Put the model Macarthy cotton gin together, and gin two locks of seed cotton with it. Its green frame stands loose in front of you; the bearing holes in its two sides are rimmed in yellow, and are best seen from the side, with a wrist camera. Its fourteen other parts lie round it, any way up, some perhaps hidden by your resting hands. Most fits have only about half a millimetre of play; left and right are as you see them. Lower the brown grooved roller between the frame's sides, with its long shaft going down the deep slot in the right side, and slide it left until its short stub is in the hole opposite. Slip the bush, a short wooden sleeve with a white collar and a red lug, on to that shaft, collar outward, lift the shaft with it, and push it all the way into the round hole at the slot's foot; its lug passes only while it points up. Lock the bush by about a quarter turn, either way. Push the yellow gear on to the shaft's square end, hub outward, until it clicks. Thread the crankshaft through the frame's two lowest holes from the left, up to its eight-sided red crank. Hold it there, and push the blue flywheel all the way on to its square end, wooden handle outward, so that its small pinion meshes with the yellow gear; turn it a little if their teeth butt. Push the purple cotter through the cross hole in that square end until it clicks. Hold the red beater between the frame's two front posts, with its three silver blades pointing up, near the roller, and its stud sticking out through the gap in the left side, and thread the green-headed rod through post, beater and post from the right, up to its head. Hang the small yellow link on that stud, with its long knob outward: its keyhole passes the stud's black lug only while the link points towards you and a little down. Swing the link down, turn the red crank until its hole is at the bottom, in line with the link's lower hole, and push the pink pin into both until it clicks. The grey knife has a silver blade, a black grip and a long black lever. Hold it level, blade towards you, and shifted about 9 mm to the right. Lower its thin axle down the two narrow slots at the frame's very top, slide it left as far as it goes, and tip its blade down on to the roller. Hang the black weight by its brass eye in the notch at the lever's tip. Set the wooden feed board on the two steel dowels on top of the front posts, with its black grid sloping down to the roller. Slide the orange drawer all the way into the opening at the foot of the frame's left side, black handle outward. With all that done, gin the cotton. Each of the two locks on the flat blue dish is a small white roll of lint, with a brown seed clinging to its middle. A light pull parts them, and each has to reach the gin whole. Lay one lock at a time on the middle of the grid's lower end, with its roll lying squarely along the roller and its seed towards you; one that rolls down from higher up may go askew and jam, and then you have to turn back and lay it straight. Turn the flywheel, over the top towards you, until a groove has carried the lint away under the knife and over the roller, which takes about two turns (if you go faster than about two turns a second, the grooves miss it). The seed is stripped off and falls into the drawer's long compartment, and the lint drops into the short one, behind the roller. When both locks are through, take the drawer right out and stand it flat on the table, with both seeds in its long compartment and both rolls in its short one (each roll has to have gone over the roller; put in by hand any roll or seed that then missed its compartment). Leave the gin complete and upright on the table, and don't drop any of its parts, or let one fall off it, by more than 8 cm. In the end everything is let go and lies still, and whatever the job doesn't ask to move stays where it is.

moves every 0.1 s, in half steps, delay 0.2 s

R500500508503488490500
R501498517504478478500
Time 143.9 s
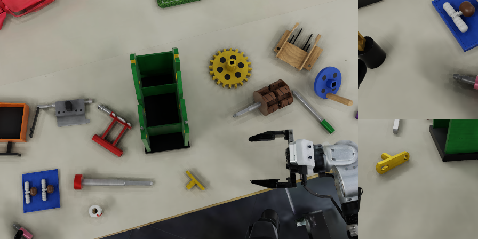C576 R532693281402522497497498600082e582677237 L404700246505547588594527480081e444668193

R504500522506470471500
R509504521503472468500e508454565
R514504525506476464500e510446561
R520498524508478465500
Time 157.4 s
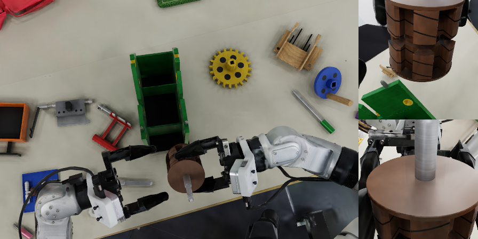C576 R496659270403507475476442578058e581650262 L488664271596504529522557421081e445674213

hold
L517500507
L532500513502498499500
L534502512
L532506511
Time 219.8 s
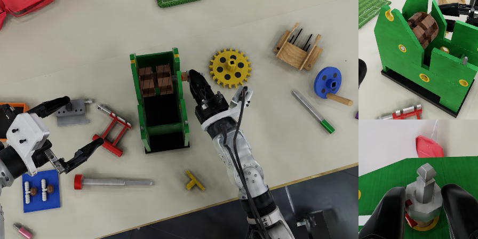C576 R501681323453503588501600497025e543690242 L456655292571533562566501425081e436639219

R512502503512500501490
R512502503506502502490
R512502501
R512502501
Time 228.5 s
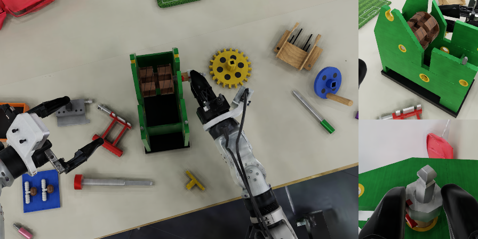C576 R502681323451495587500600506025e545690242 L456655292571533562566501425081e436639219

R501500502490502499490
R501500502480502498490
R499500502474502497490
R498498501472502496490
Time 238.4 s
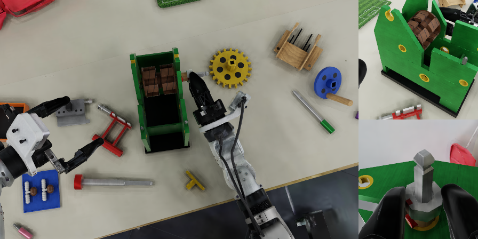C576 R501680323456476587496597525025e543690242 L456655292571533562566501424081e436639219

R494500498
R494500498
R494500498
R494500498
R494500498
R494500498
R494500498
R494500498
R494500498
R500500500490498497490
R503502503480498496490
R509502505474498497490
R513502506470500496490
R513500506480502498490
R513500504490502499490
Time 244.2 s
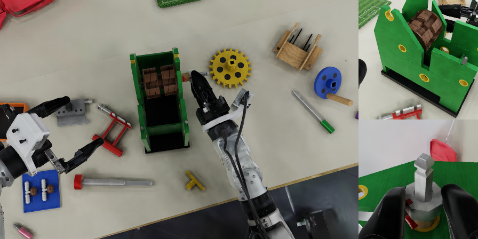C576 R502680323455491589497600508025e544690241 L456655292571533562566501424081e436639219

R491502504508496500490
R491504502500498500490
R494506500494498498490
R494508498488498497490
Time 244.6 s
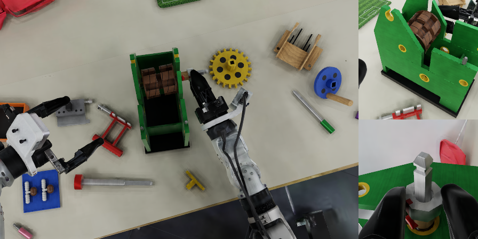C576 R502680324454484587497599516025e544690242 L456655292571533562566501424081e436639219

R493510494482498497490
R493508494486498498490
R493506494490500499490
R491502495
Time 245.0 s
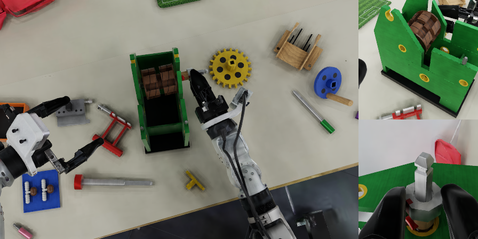C576 R502681324454490588498599510025e544690242 L456655292571533562566501424081e436639219

R491500495
R491500495
R491500495
R491500495
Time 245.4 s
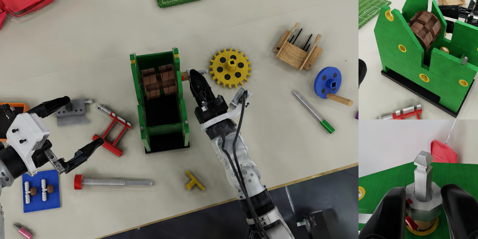C576 R502681324455492589498600508025e543690241 L456655292571533562566501424081e436639219

R491500495
R491500495
R491500495
R491500495
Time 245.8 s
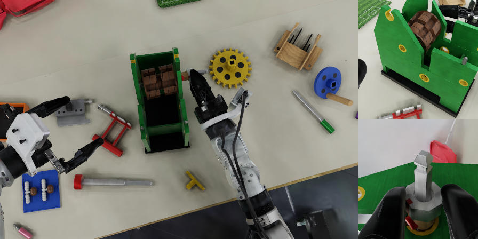C576 R502681324455492589498600508025e543690241 L456655292571533562566501424081e436639219

R493500496
R495500496
R495500496
R497500497
R496500499
R496500499
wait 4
Re506500502 Le501500498
R495500496492500500490
R493500494482502499490
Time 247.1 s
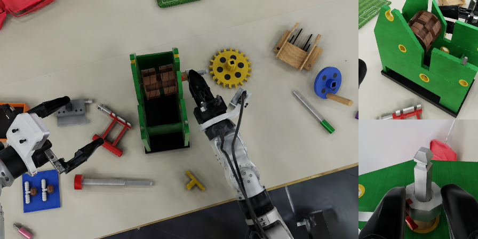C576 R501680323455492589499600508025e543690241 L456655292571533562566501424081e436639219

R495498495494502500490
R495498495512500503490
R495496495526498503490
R495498495528498504490
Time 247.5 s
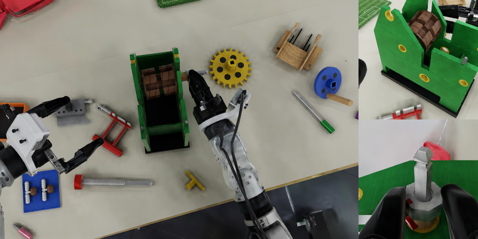C576 R501681323457495590498600504025e542690241 L456655292571533562566501424081e436639219

R495498496509498498490
R495500496488498497490
R495500496487498496490e504500501 Le501500498
R495500496485498496490
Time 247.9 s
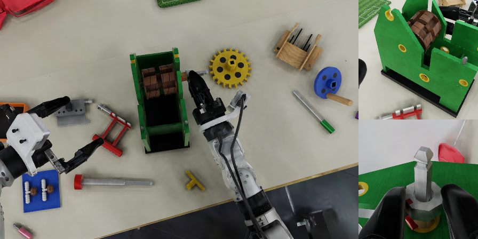C576 R501680323457487589497599512025e543690241 L456655292571533562566501424081e436639219

R492500498480498496490
R494500498494500498490
R494500498514500502490
R494498498516500502490
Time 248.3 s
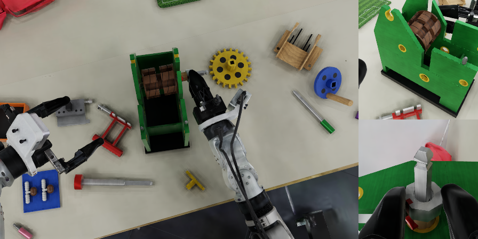C576 R501681323457498590500600502025e543690241 L456655292571533562566501424081e436639219

R494500498506498500490
R494500498
R494500498
R494500498
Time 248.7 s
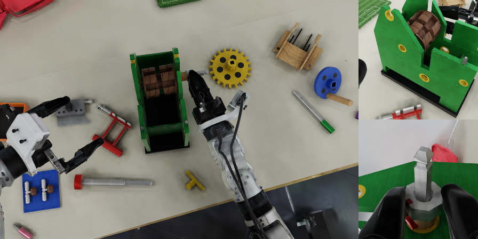C576 R501680323458491590498600509025e543690241 L456655292571533562566501424081e436639219

R494500498
R494500498
R494500498
R494500498
R494500498
R494500498
R494500498
R494500498
R494500498
R494500498
R499500498500500500490
R504500499
R508500500500502500490
R512500501500504500490
R512500501
R512500503
R512500503
R512500503
R512500503
R512500501
R510500503
R510500503
R510500503
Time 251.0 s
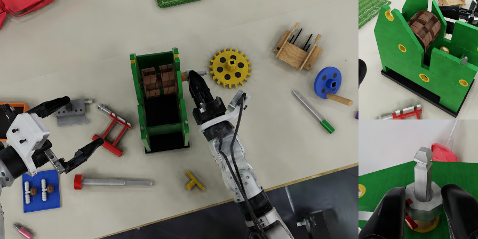C576 R501681323457491590498600508025e543690241 L456655292571533562566501424081e436639219

R510500503
R510500503
R510500503
R508500502
R508500502
R507500504
R507500504
R507500504
R507500504
R506500502
R504500501
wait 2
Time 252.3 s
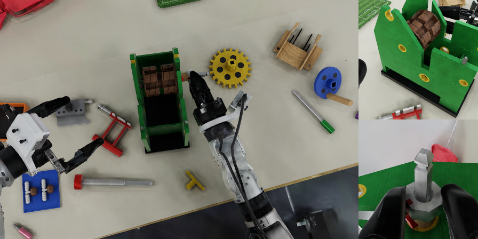C576 R502681323458491590498600509025e543690241 L456655292571533562566501424081e436639219

hold
R501500504484500499490
R501500504469498499490
R501500504456498500490
R501502504452498499490
R501504504453500497490
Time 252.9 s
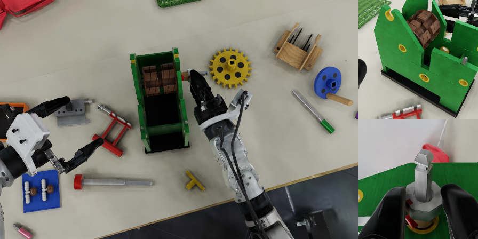C576 R502681323457505590500600495025e542690242 L456655292571533562566501424081e436639219

R499502502454500495490
R499504502454500495490
R499504502454500495490
R499504502453500497490
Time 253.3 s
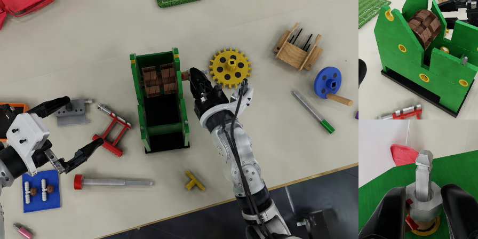C576 R502681323458532585504594467025e539687247 L456655292571533562566501424081e436639219

R501504502455500497490
R496502501471500500490
R491500502487500501490
R487500501e482494499
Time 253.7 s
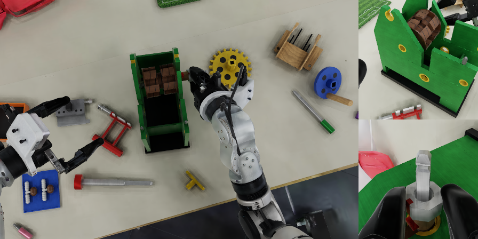C576 R502682323459553574506583444025e536684252 L456655292571533562566501424081e436639219

R484498499e480496496
R487498502
R487498502
R487498501
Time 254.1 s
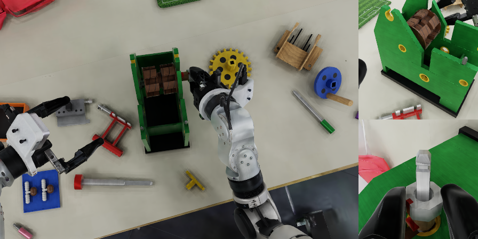C576 R502682323460555574504581442025e534683253 L456655292571533562566501424081e436639219

R487498501
R487498501
R487498501
R487498501
R487498501
R487498501
R487498501
R487498501
R487498501
R487498501
R494498500
R500498500503498497490
R504498499503500497490
R507498498503502497490
R507498498
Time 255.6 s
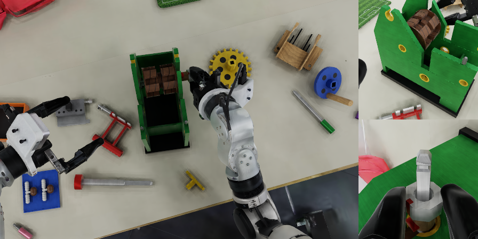C576 R502682323460554574505582443024e534683253 L456655292571533562566501424081e436639219

R506500500
hold
hold
hold
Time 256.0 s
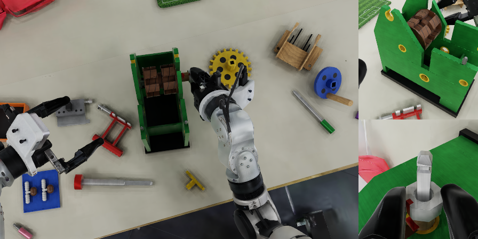C576 R502681323461554575506582444024e534683252 L456655292571533562566501424081e436639219

R500500500501504496490
R501500498500506494490
R498500499499506496490
R494500498
R492502500
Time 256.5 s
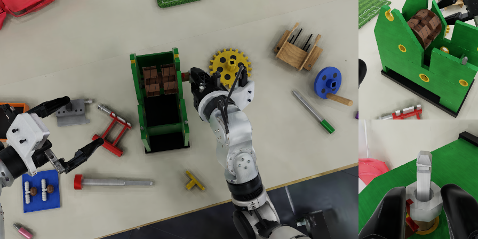C576 R503681323464554576506582444024e534683252 L456655292571533562566501424081e436639219

R488502499500496500490
R489500501
R489498503
R489500501494496500490
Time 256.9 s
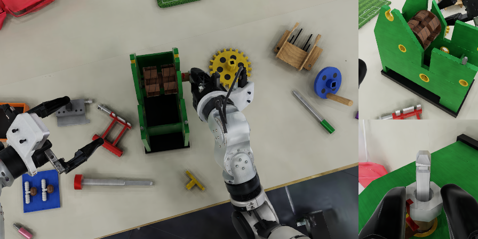C576 R503682323466555576506582443024e533683252 L456655292571533562566501424081e436639219

R490500499488496499490
R490502497486496498490
R491504495488496499490
R491502493494496500490
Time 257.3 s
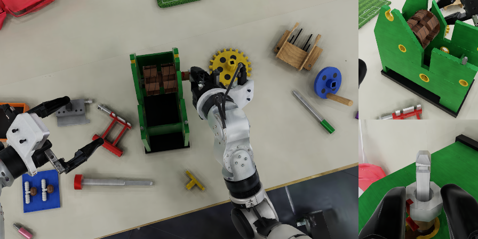C576 R503682323466559573506579440024e533682254 L456655292571533562566501424081e436639219

R490502491
R490498491504496501490
R491494493510496503490
R490492497515498504490
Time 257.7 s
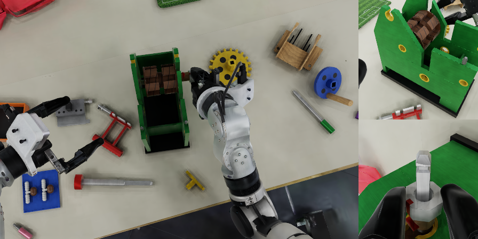C576 R503682323466560572507578438024e533682254 L456655292571533562566501424081e436639219

R490490499518498503490
R491490502520498504490
R491492502514496502490e508506494 Le501500498
R491492504512496503490
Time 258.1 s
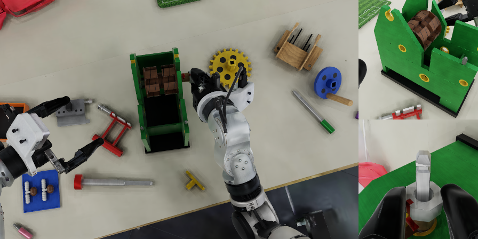C576 R503682323466554577505583444024e533683252 L456655292571533562566501424081e436639219

R489496503508496502490
R489502501505498504490
R490506499499496502490
R490508499494496500490
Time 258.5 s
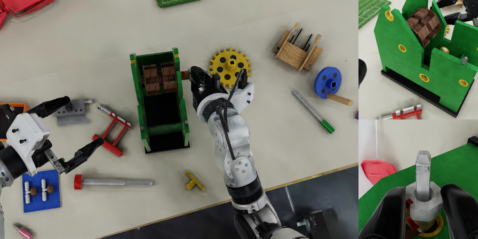C576 R503681323465548580505586450024e534684251 L456655292571533562566501424081e436639219

R491508495488496499490
R491508493482496499490
R490504493488496499490
R487500494494498500490
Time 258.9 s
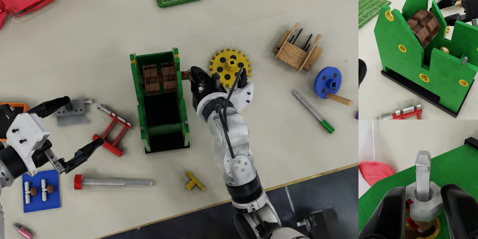C576 R503682323466552578505584446024e534684251 L456655292571533562566501424081e436639219

R483498493
R483496493
R483496493
R483496495
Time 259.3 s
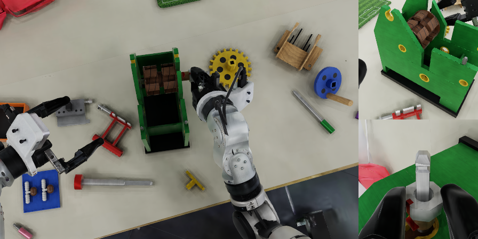C576 R503682323467554577505583444024e533683252 L456655292571533562566501424081e436639219

R483496495
R483496495
R483496495
R483496495
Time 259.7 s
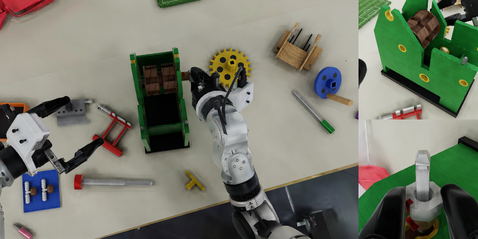C576 R503682323467555577505582444024e533683252 L456655292571533562566501424081e436639219

R485496496
R485496496
R485496496
R487496496
R487496496
R487496496
R487496496
R487496496
R487496496
R487496496
R493496496
R499496498
R499496498
R504498499
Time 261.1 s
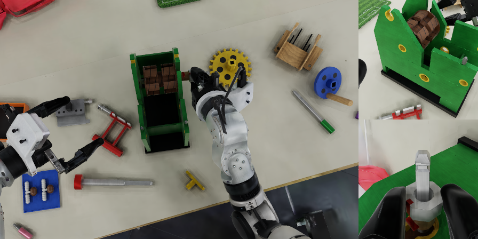C576 R503682323467555577505582443024e533683252 L456655292571533562566501424081e436639219

R515502504500502500490
R515502504
R515502504
R513502504
